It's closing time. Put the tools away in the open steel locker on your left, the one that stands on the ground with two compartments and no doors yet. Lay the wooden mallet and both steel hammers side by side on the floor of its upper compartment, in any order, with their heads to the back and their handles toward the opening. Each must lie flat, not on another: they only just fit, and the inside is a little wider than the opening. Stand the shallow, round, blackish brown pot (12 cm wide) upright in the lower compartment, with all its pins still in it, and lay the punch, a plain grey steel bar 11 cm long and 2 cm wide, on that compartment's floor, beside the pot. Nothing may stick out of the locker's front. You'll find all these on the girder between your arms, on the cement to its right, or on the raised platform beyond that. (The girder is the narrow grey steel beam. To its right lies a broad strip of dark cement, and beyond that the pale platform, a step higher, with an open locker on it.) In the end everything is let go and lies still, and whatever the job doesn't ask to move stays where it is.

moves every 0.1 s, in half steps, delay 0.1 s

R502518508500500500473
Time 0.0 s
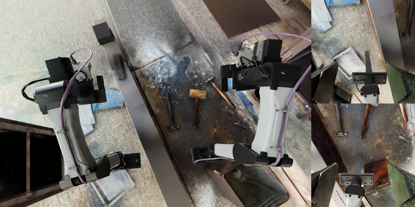C572 R577647316495590543600501509087 L432646303496590544600500509087

R501536518498502500473
R503556528498504500483
R504562536
R504566542504504498500
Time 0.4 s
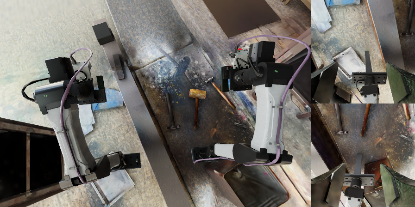C572 R578654318495592540600501509061 L432646303496590544600500509087

R504566546506506498500
R503564550508508496500
R505568550508508496500
R505574550508508496500
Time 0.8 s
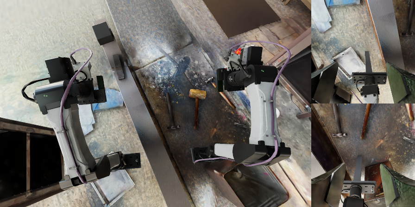C572 R578666322495592539600502508061 L432646303496590544600500509087

R505576550506508496500
R505578550506508494500
R505576550508508494500
R503578548508506494500
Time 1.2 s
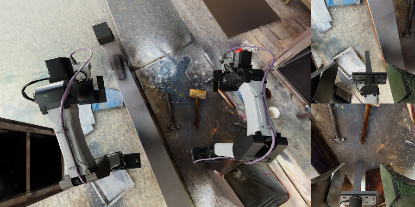C572 R578679327497592538600501506061 L432646303496590544600500509087

R504578546508506494500
R504578546508508494500
R504578546508508494500
R504578544508508494500
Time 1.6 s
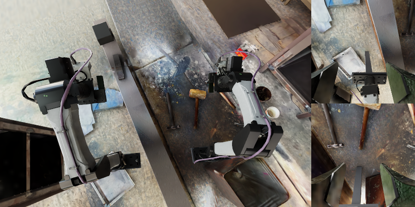C572 R579693332498592539600500504061 L432646303496590544600500509087

R504580544508508494500
R504580540508508494500
R504580540508508494500
R504580538510508495500
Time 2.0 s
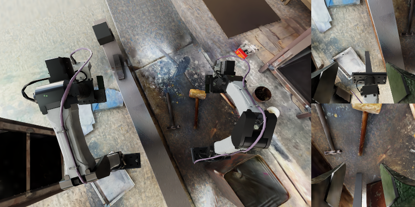C572 R579706336500592539600500501061 L432646303496590544600500509087

R504580538510508495500
R502582536510508495500
R502582536510508495500
R502582534510508495500
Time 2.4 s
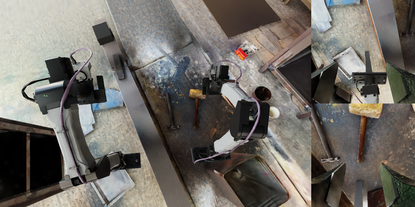C572 R580720339502591541600499499061 L432646303496590544600500509087

R502582534510508495500
R504582532512508495500
R502582532512506495500
R503582528512506495500
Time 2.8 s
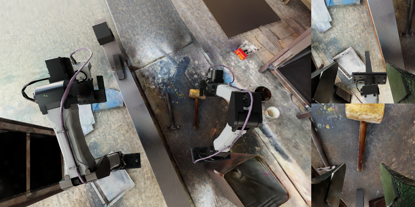C572 R580734342503591542600498497061 L432646303496590544600500509087

R502582530512508495500
R503582528512508495500
R503582526512508495500
R503584524512508495500
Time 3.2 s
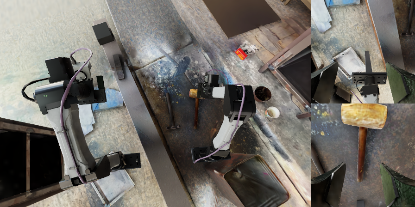C572 R580748345505589544600497495061 L432646303496590544600500509087

R503578522512508495500
R501554520512506495500
R501542522512506495500
R501534526512506495500
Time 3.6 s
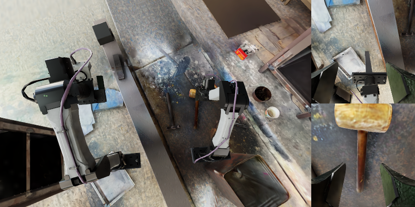C572 R581760345506588546600497493061 L432646303496590544600500509087

R501538520510506497500
R501536516508506496500
R501518520508506496500
R501512526510504497500
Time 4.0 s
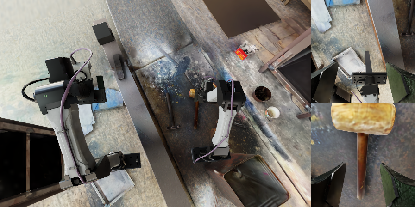C572 R581766345507588548600496492061 L432646303496590544600500509087

R501512526510504497500
R501518522508504496500
R501522514506504496500
R501520514504504496500
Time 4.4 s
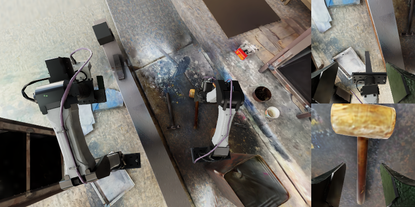C572 R581768347507586550600496491061 L432646303496590544600500509087

R501518516506504496500
R501510518506504496500
R501506516504504496500
R499502514504504496500
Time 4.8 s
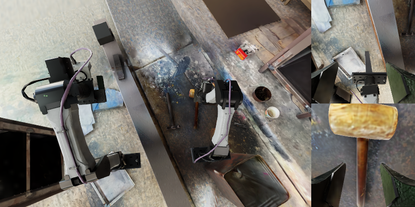C572 R581770347508586551600496491061 L432646303496590544600500509087

R499502514504504496500
R499504510502504496500
R499504510502504496500
R500504508
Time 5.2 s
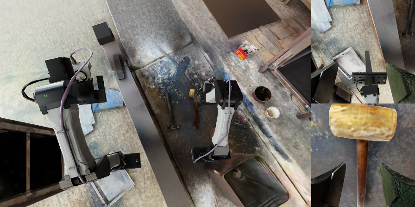C572 R581770348508585551599496491061 L432646303496590544600500509087

R502502504
hold
hold
hold
